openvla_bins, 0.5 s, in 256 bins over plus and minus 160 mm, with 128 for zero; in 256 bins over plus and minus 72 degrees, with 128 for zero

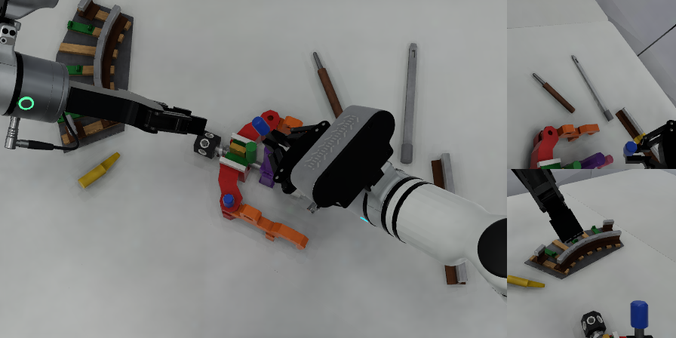R 27 -31 685, -54 -32 78, 65 -74 15, 7. L -73 -52 621, 78 13 61, 55 32 -77, 28. Camera 790, 0 -35 -93

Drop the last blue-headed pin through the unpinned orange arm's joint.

128 128 128 128 128 128 0 162 124 149 129 128 129 116
